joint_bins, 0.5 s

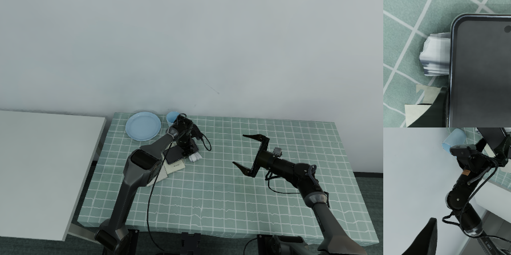R joints 1 68 -39 80 49 37, 293 -142 264, 57 72 -41, -78 31 -54, 99. L joints -27 135 -108 1 69 31, 409 81 27, -1 1 -100, -88 -48 0, 78. Camera -86 45 964, 56 0 -83, 4 -100 3

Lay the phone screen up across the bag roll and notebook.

128 128 128 128 128 128 254 128 128 127 128 129 128 173
